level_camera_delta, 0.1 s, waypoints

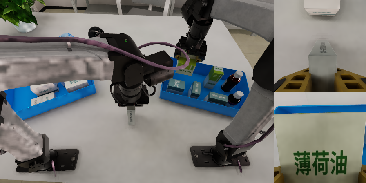R 223 393 458, 7 98 18, 96 -2 -29, 64. L -18 400 241, -2 97 26, 100 1 3, 21. Camera 540, 1 82 58, 100 -1 0

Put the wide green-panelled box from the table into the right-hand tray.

R497529510500500500459 L503510502500500499479
